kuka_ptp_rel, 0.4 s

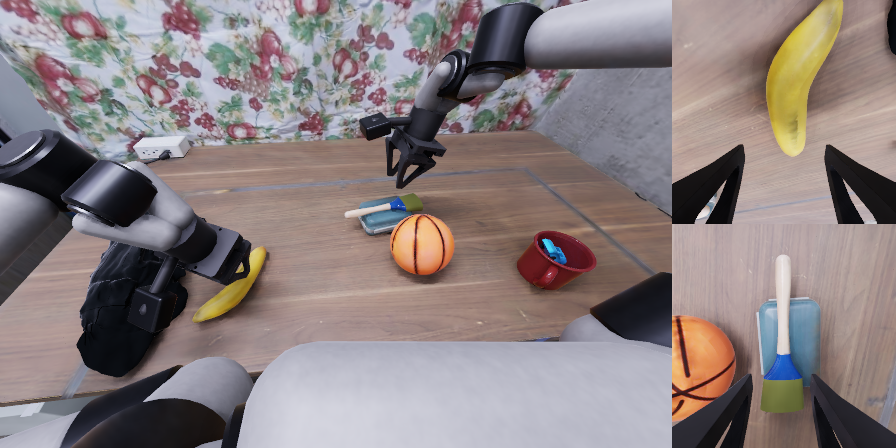R joints 29 149 79 -117 74 27 -68, 467 -61 139, -7 25 -97, 97 25 0, 42. L joints 55 89 98 -136 26 -86 -95, 290 240 83, 26 -10 -96, 35 94 0, 59. Torso joints 559. Base. Camera 64 61 416, 70 0 -72, 0 -100 0

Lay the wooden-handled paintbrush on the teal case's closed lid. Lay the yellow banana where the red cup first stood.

R: PTP_REL {A1 0.49, A2 0.01, A3 0.00, A4 0.07, A5 -0.22, A6 0.00, A7 0.00}
R: GRIP(42.8)
L: PTP_REL {A1 4.24, A2 2.36, A3 5.12, A4 2.72, A5 4.42, A6 -0.36, A7 -3.21}
L: GRIP(59.5)
SET_torso({t1 3.2})
